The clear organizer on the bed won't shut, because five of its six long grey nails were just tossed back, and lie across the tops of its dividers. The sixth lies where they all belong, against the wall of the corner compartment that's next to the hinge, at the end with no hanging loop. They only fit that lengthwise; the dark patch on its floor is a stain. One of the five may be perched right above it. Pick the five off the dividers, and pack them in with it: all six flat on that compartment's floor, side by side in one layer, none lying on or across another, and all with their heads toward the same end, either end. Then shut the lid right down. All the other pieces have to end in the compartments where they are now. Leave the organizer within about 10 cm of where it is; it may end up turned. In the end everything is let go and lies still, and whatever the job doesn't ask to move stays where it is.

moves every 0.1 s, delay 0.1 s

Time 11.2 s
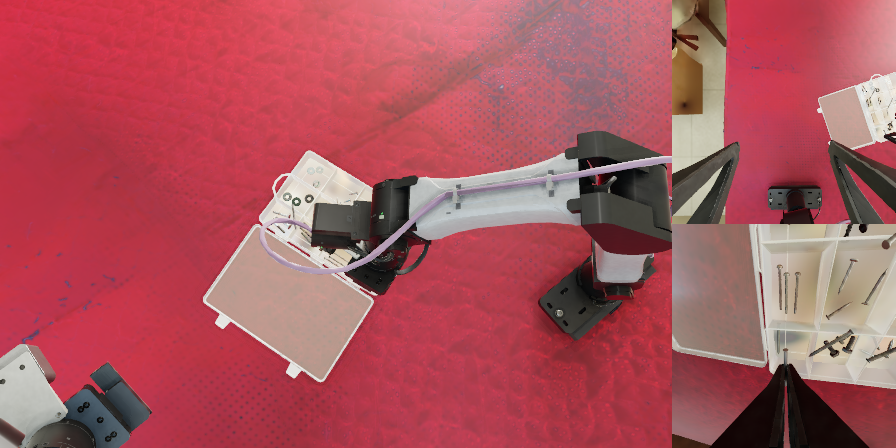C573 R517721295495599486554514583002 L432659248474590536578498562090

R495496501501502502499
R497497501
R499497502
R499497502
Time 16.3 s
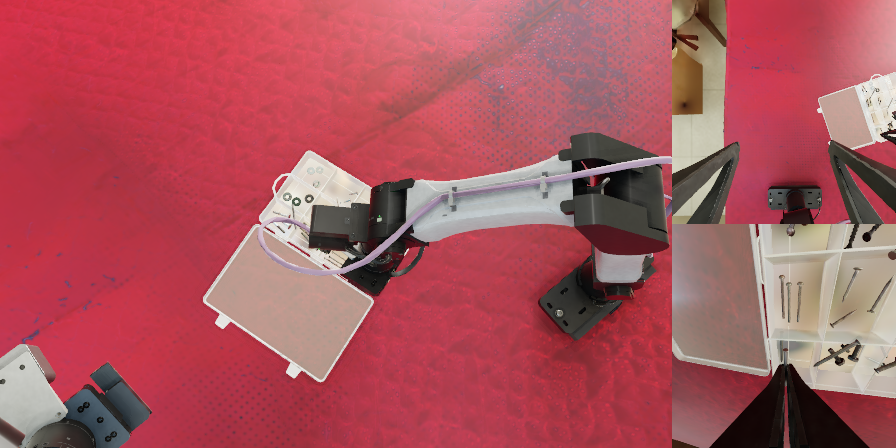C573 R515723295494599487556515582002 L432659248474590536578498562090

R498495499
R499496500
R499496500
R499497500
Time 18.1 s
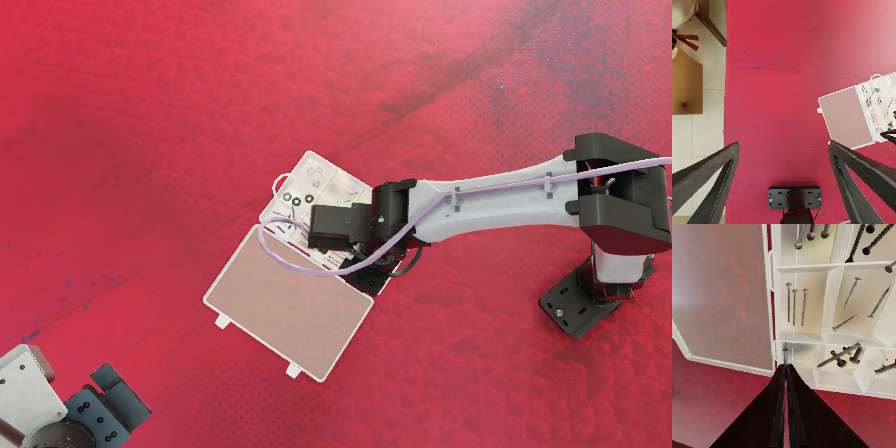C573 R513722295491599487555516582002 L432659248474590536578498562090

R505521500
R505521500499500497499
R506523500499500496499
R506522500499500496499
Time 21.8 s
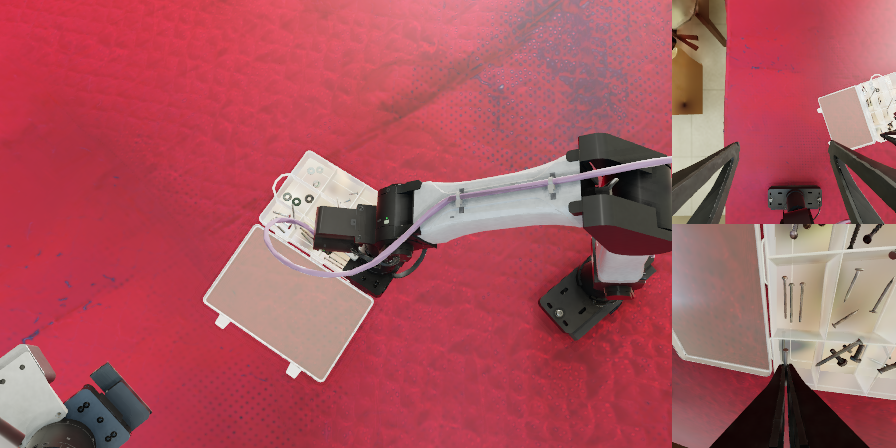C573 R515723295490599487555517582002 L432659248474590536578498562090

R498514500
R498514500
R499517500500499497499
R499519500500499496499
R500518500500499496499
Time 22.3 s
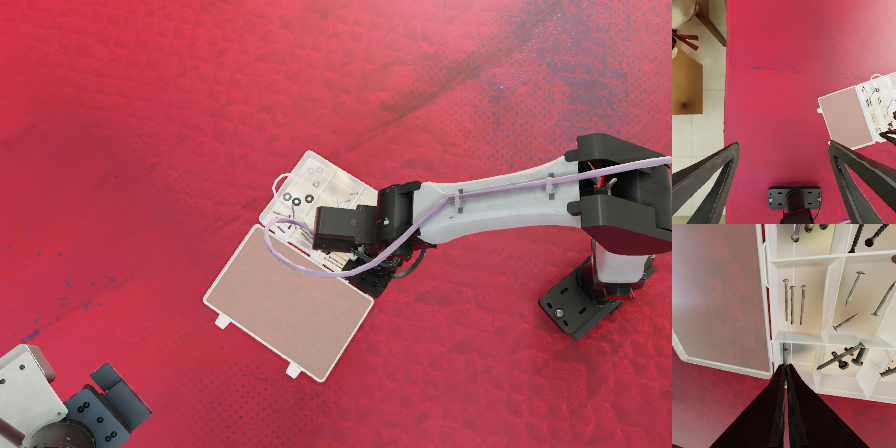C573 R514724295490599487555517582002 L432659248474590536578498562090

R498515500
R497513500
R497512500
R498512500
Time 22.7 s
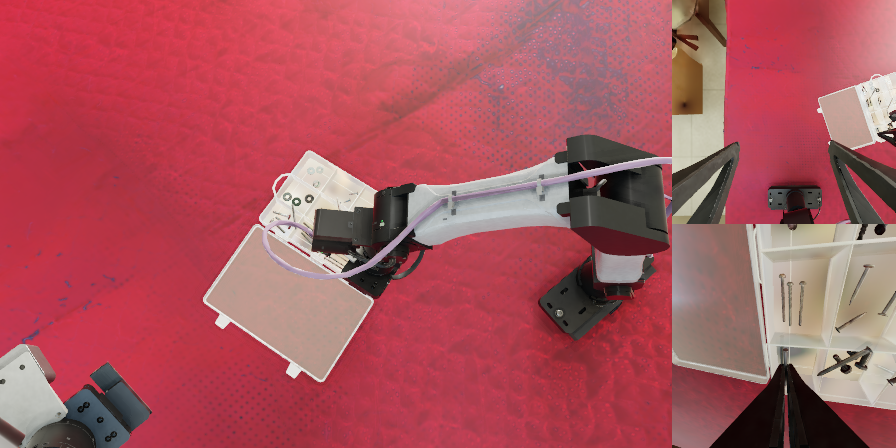C573 R515726295491599487556516582002 L432659248474590536578498562090

R498511500
R499511500
R499511500
R499511500
R499509500
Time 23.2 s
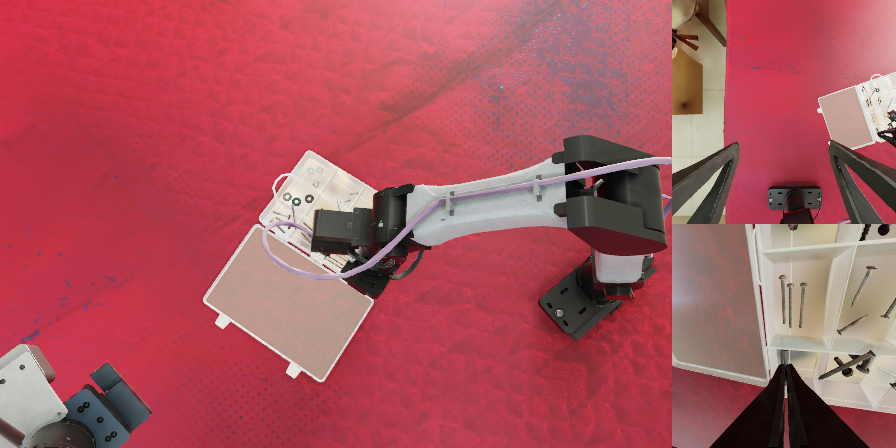C573 R515727295492599487556516582002 L432659248474590536578498562090

R498504500
R497500500
R497499500
R498499500
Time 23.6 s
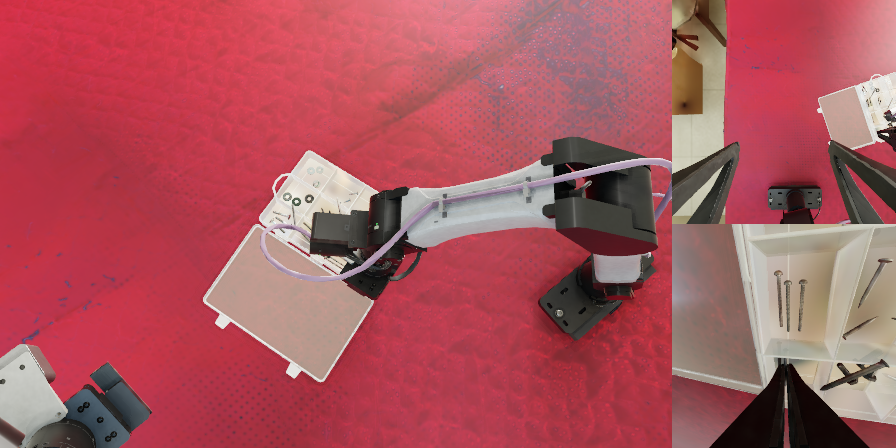C573 R515729295493599487556515582002 L432659248474590536578498562090

hold
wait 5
R500500500500500500514
R500500500500500500507
hold
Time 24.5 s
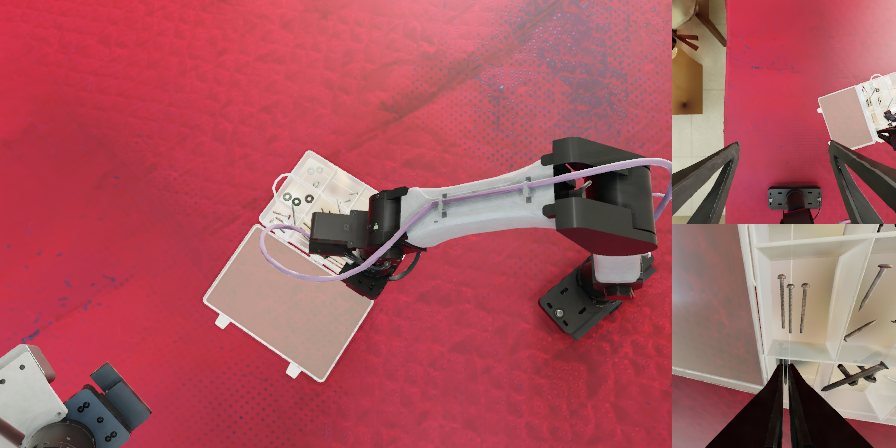C573 R514728295493599487555515582008 L432659248474590536578498562090

hold
hold
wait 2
R500490500
R500480500
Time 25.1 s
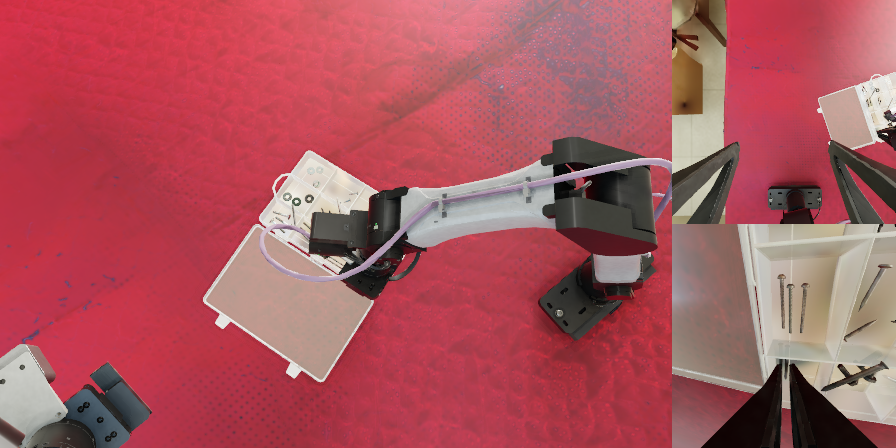C573 R514728295493599487555515582007 L432659248474590536578498562090

R501462500
R503446500500501500500
R507447509498522505500
R511454518496542510500
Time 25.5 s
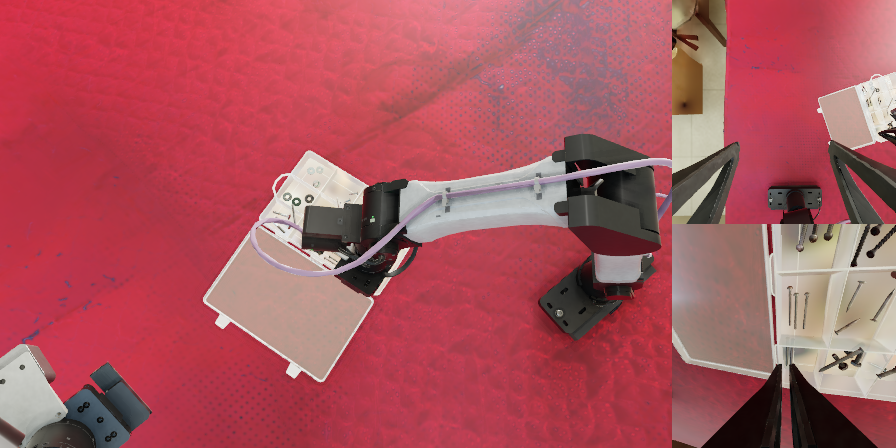C573 R512720295491599487556516581007 L432659248474590536578498562090

R516471525491559513500
R512485531487567515500
R504503526488555513500
R495514519490540512500
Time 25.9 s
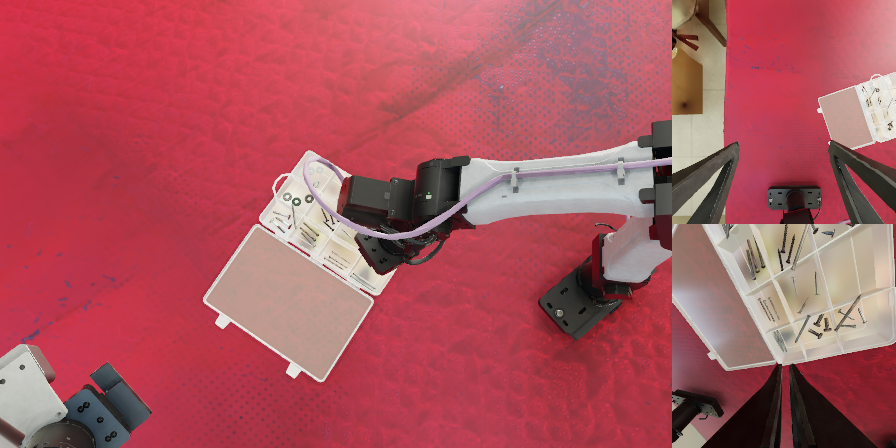C573 R518712301476597490585526545007 L432659248474590536578498562090

R490516511493523510500
R491514508496514508500
R491506506497508506500
R494504504498506504500
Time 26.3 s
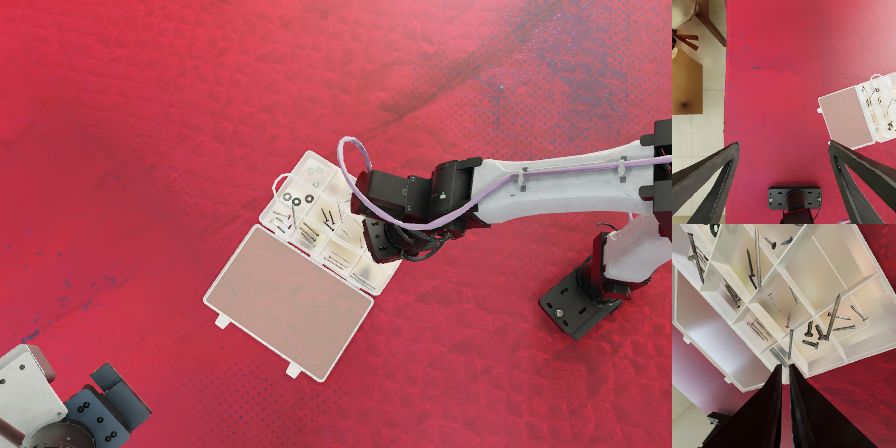C573 R517717304468594492591533523007 L432659248474590536578498562090

R498502503498504502500
R501502503498504501500
R502503502498503501500
R503503502498503501500
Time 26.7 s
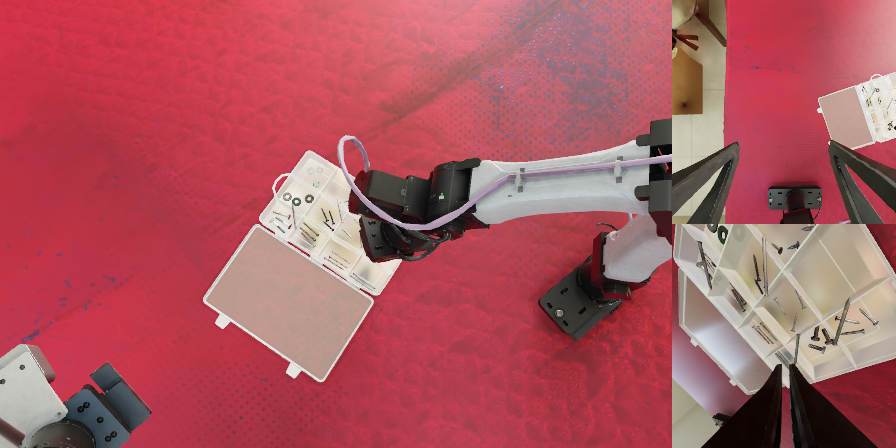C573 R516717304465593492591535522007 L432659248474590536578498562090

R503502502498503500500
hold
R500498500
R499498500
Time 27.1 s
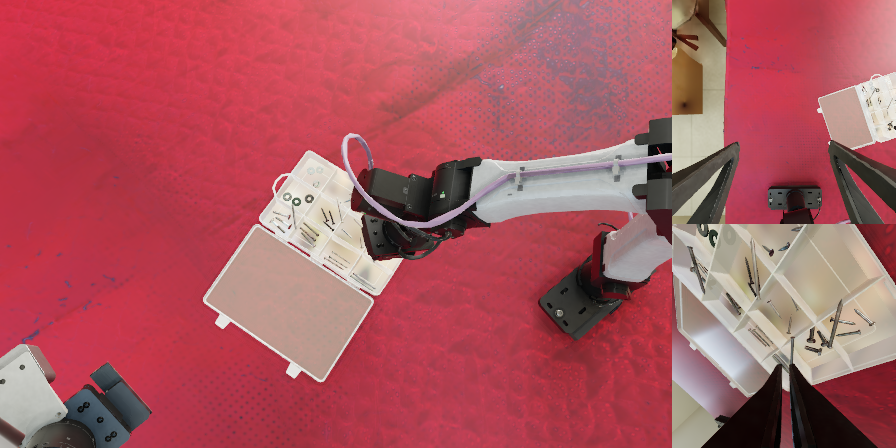C573 R517718305466594492592535518007 L432659248474590536578498562090

hold
hold
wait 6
R500501501500500501514
R500504503500500501514
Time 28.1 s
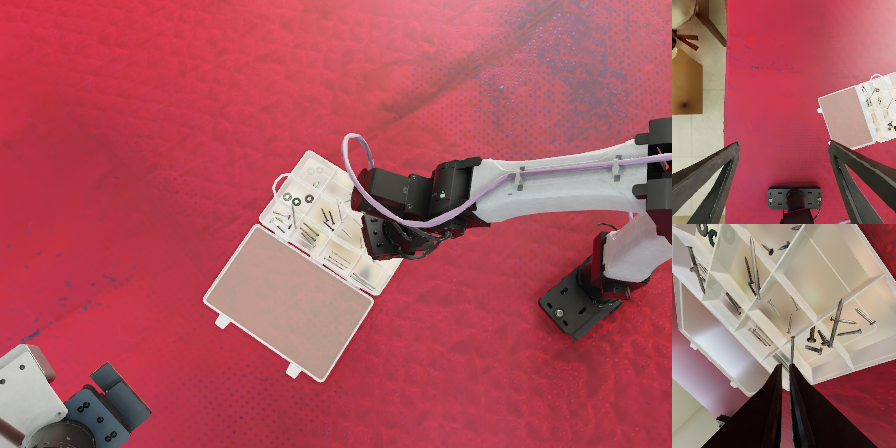C573 R517718305465593492592536518010 L432659248474590536578498562090

R500507503500500501507
R501511503
R502513501
R502514501
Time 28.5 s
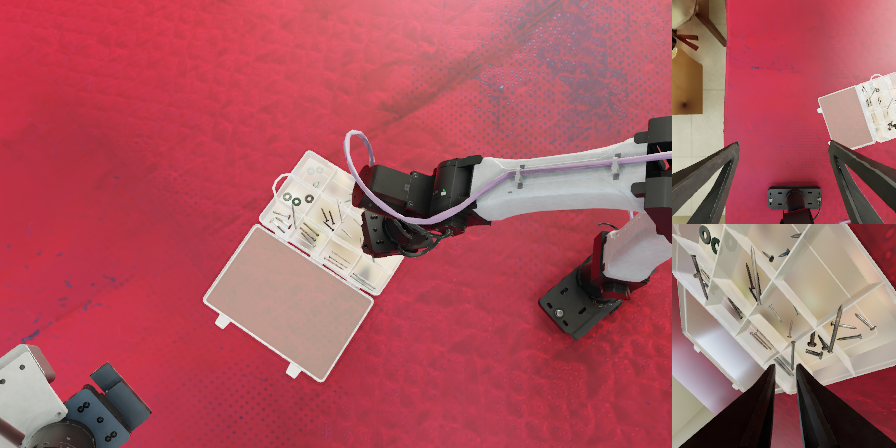C573 R516719306464593492591537517020 L432659248474590536578498562090

R502516500
R502517500
R502515499
R502512499
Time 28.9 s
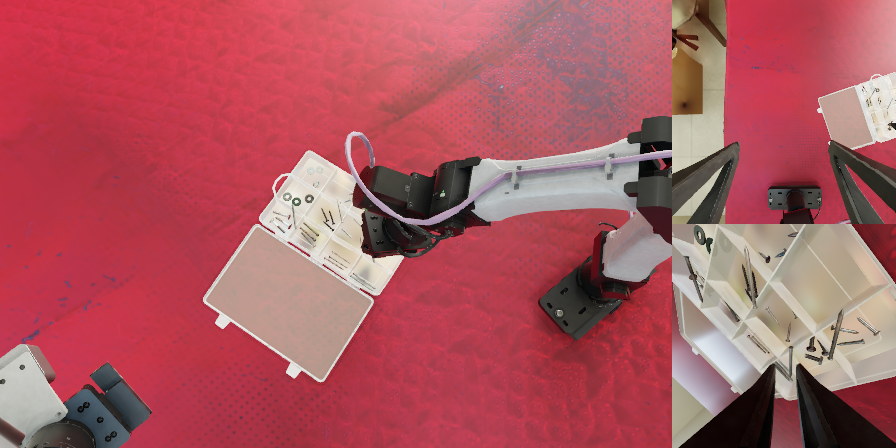C573 R516721307463593492591538516020 L432659248474590536578498562090

R502510499
R503510499
R504510499500498497500
R504508499500498497500
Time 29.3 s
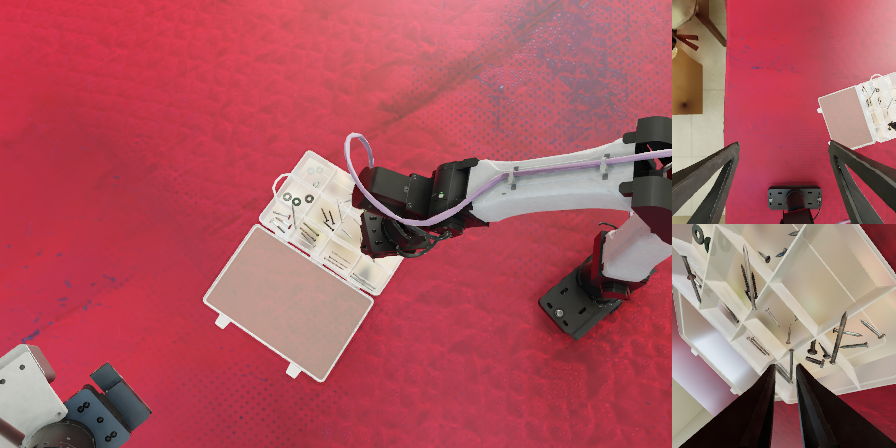C573 R516722307463593492591538517020 L432659248474590536578498562090

R503505499
R502501500
hold
hold
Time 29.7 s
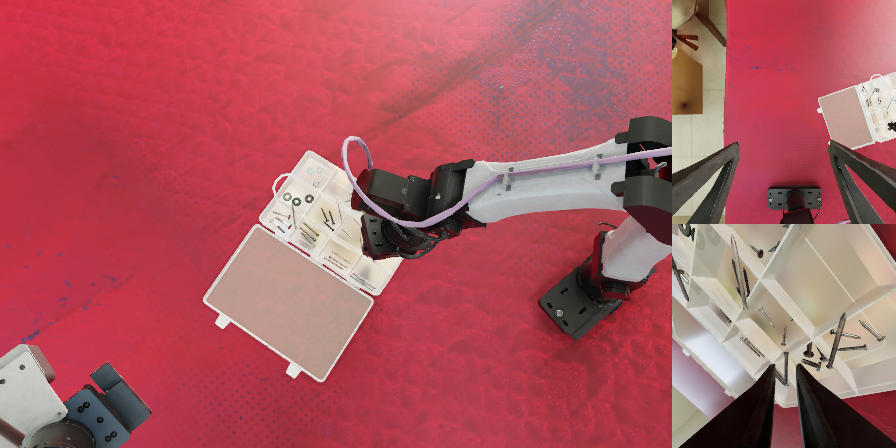C573 R516724307464593492591536518020 L432659248474590536578498562090

R502502499
R503503499
R502503499
R501502500
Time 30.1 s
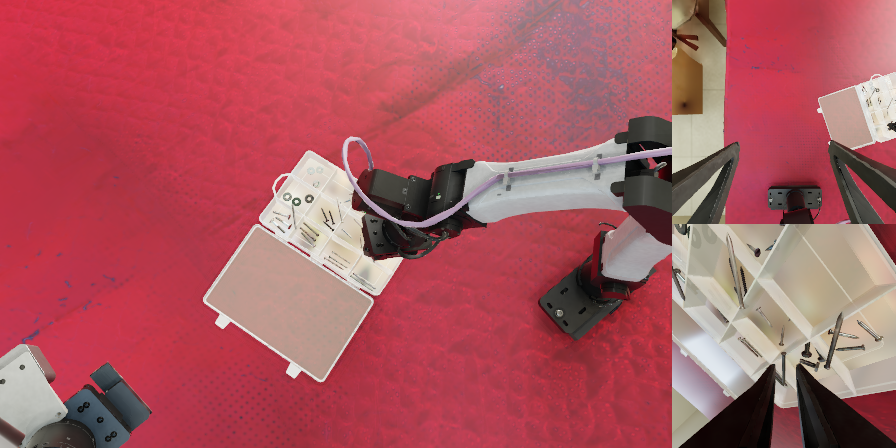C573 R517724306465593492592536518020 L432659248474590536578498562090

hold
hold
R499500500500501501480
R499500500500501501481
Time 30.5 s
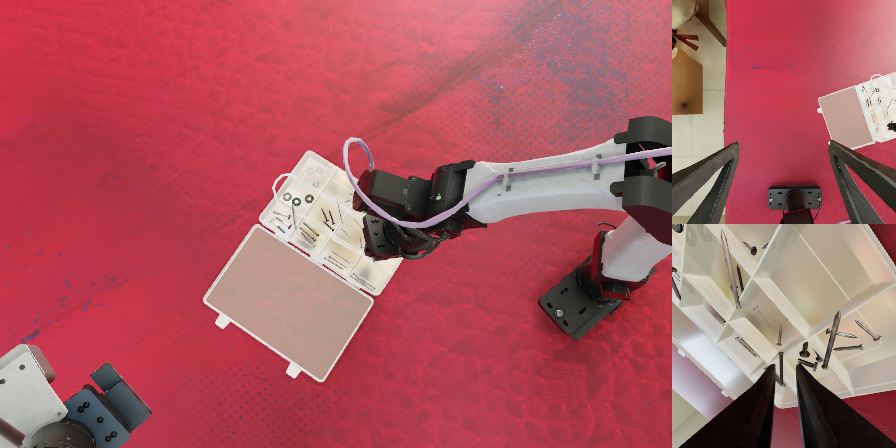C573 R517724306465593492592536518013 L432659248474590536578498562090

R499500500500501501495
R498499500
R498499500
hold
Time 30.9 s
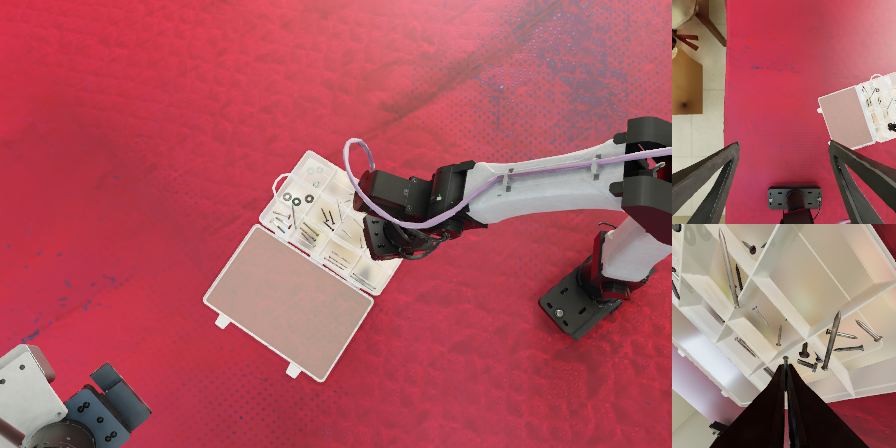C573 R517725306465593492591536518002 L432659248474590536578498562090

R499490500
R500481500
R499466497502495498499
R496449494505489498499
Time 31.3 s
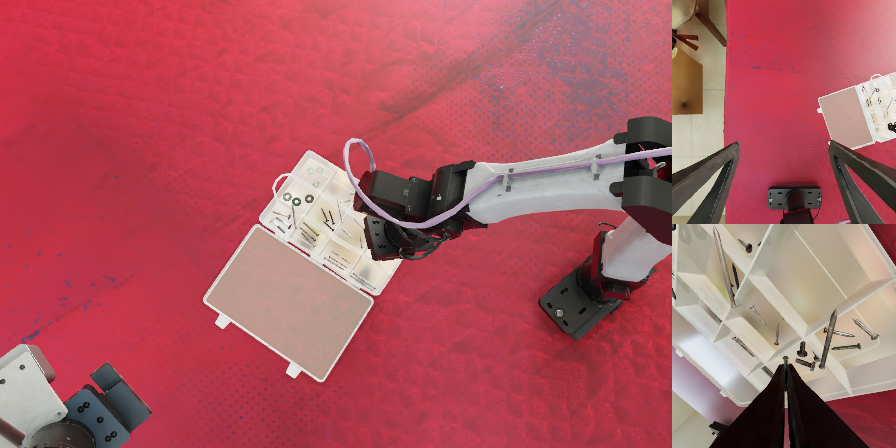C573 R518724306467594491592534518002 L432659248474590536578498562090

R493455486510471494499
R498471477515455488499
R505494470516443482499
R511510470516437477499
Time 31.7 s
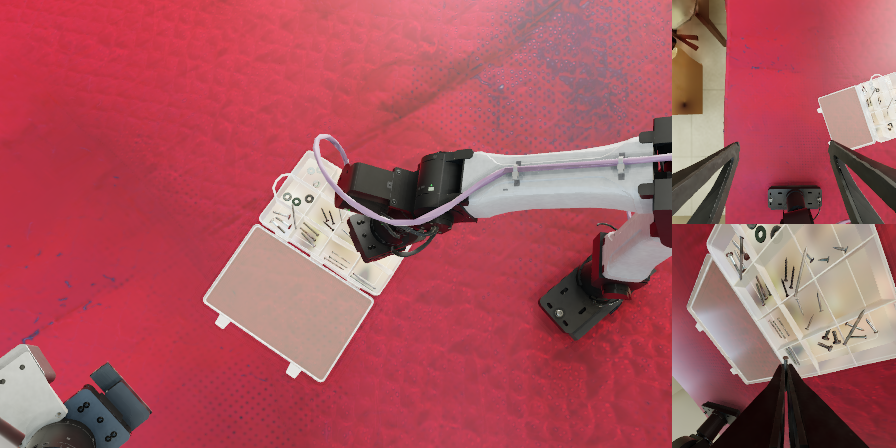C573 R512711302470595491584531544002 L432659248474590536578498562090

R515522482512452481499
R515525492508468487499
R513522499505483493499
R509519501504490496499
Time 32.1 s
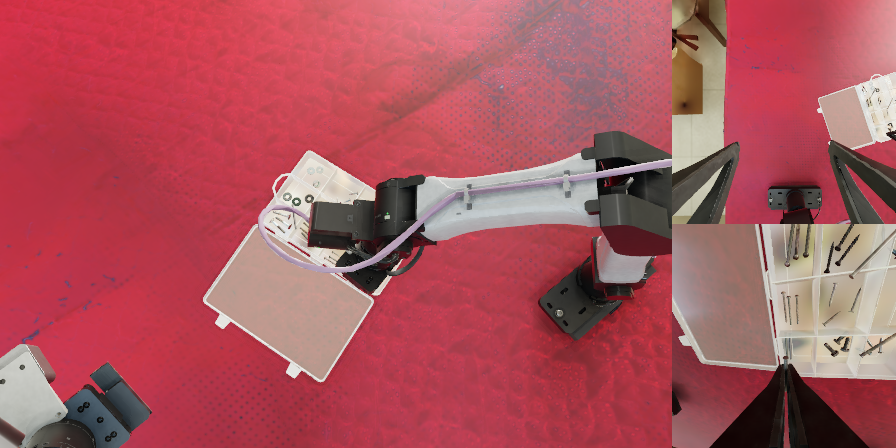C573 R513717296489599491561514578002 L432659248474590536578498562090

R505513500503494497499
R502507500503495499499
R501503499502496499499
R501502499502497499499
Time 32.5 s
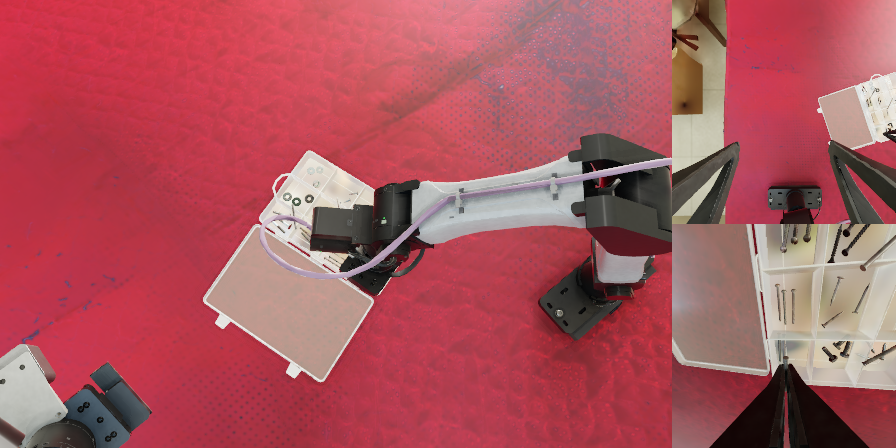C573 R514721296491599492558512581002 L432659248474590536578498562090

R502501499502497499499
R502501499502497498499
R502501499502498498499
R502501499
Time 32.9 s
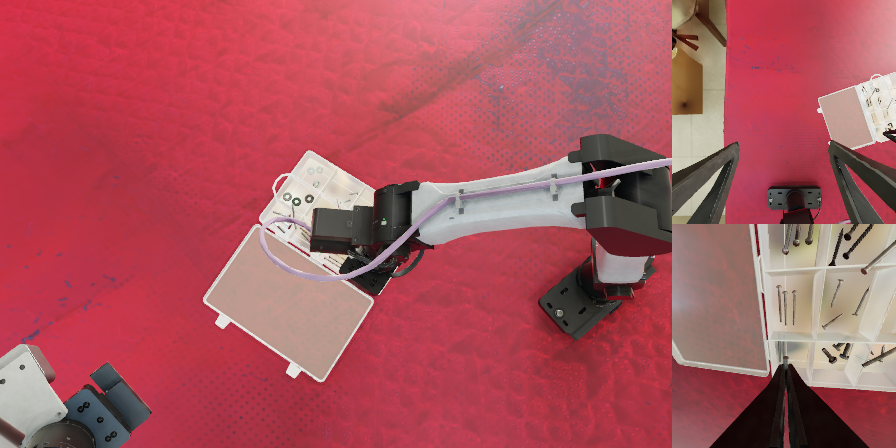C573 R514721296491599493556511582002 L432659248474590536578498562090

hold
hold
hold
R499498500
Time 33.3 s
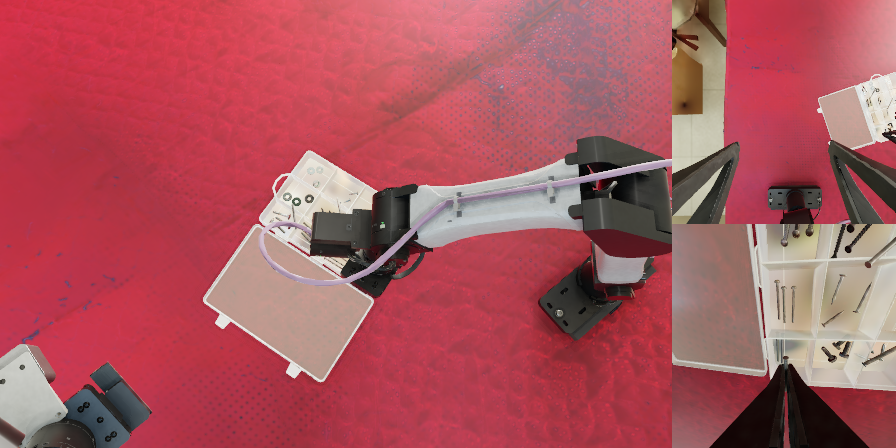C573 R515722296493600494556509582002 L432659248474590536578498562090

R498498500
R498499500
hold
hold
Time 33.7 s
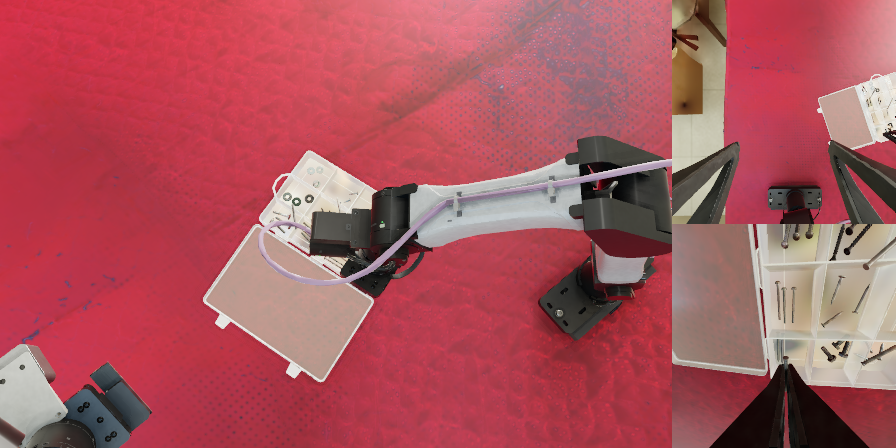C573 R515721296493600494556509582002 L432659248474590536578498562090

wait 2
R500502500
R499503500
R498507500
R497510501499501500499
R497512501499501500499
R498511501499501499499
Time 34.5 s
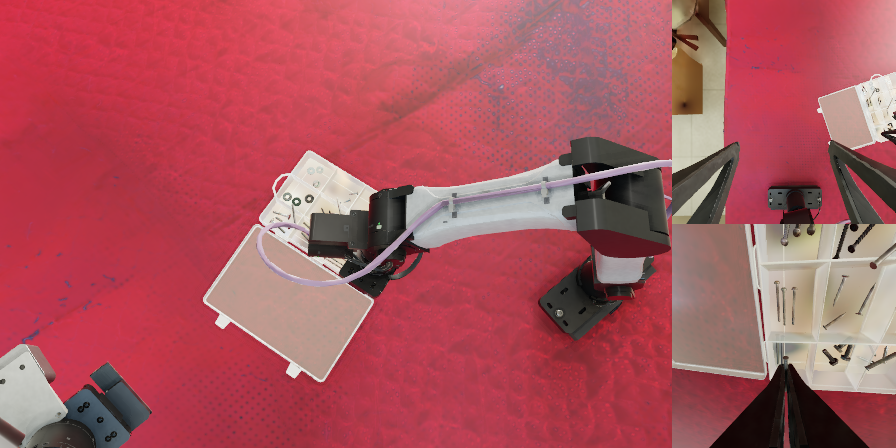C573 R515723296494600494556508582002 L432659248474590536578498562090

R498508501
R498508501
R497507501
R497507501499501500499
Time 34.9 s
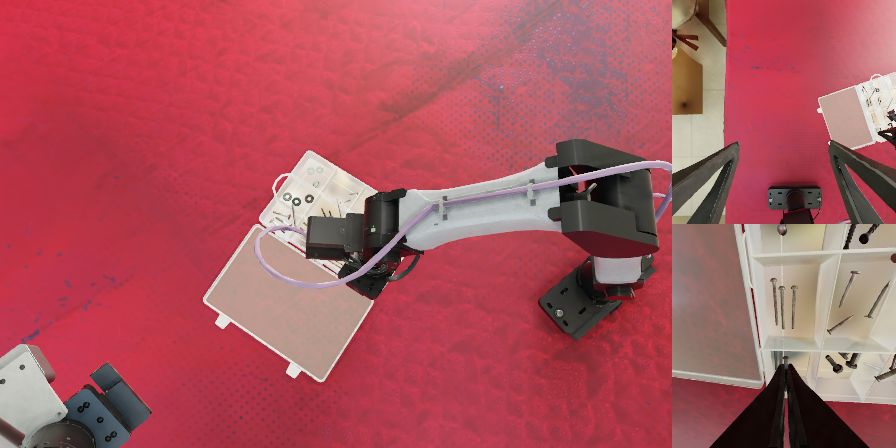C573 R515726296496600494556507582002 L432659248474590536578498562090

R498507501
R499507501
R498504501
R497502501
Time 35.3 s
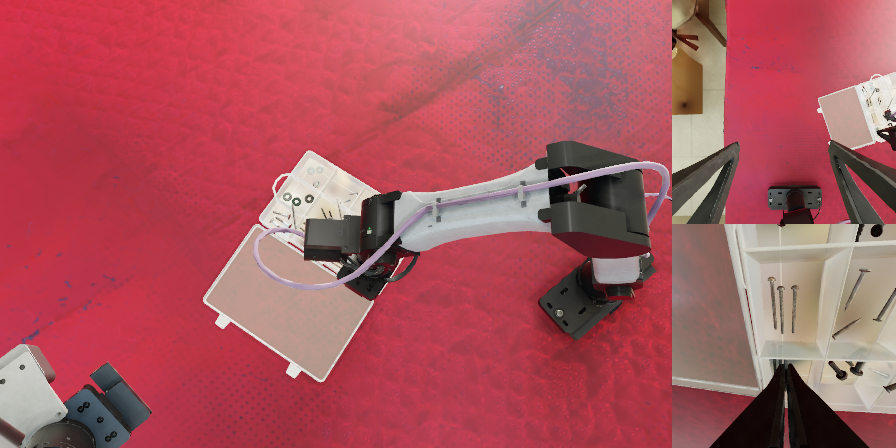C573 R515728296497600494556507582002 L432659248474590536578498562090

R498501501
R499501501
hold
R499501500500501501514
R500501500500501500507
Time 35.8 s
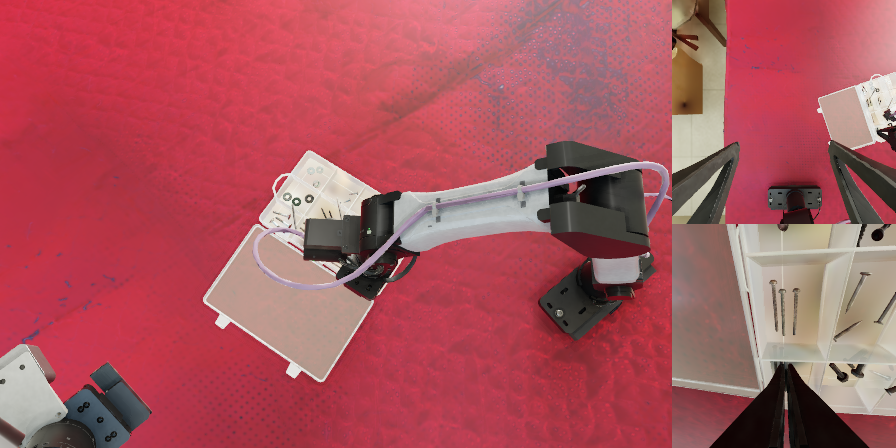C573 R514728296496600494556507582003 L432659248474590536578498562090

hold
hold
hold
hold
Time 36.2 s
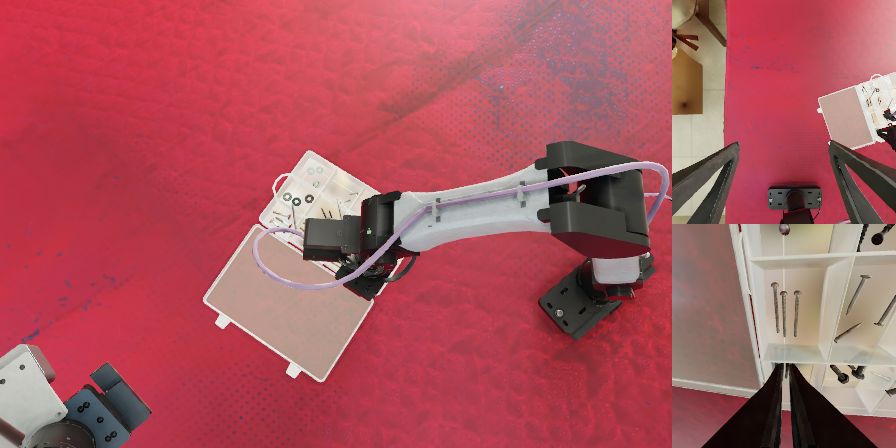C573 R514728296496600494556507582007 L432659248474590536578498562090

hold
R501491500
R501482500
R501463500
R499445500
R502446506501480506500
R508453512503459510500
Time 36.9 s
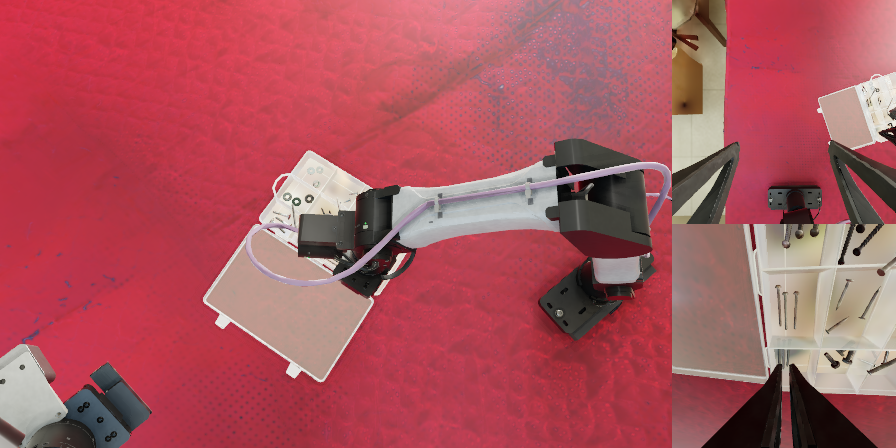C573 R513721296497600494555507583007 L432659248474590536578498562090

R514469516506441512500
R516482520508432512500
R513489520511427513500
R507489520512424516500
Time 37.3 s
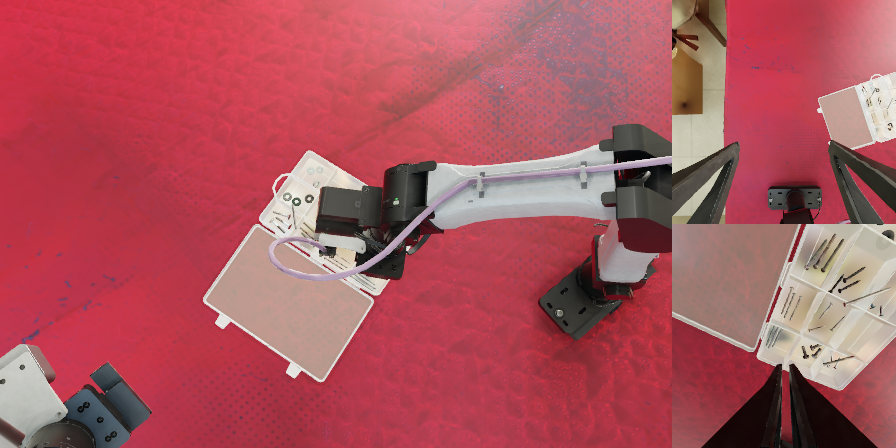C573 R517713301491599495509506599007 L432659248474590536578498562090

R503487519514422518500
R501485519516422519500
R500485517518422519500
R500486517519422518500
